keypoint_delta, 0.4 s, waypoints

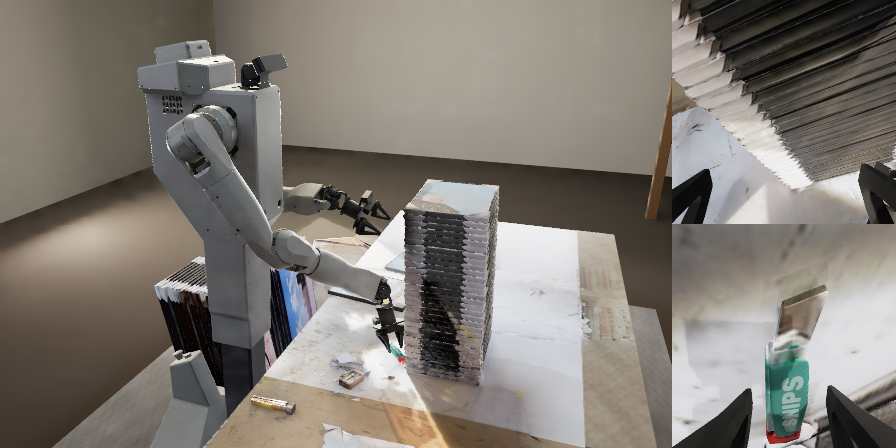R 207 1121 1805, 25 93 -28, 92 -13 38, 46. L 166 723 1969, 87 38 -31, -44 34 -83, 89. Camera 1142, 0 34 94, 100 0 0

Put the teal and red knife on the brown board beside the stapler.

R501506499503499503495500500 L500500500502498504498502496
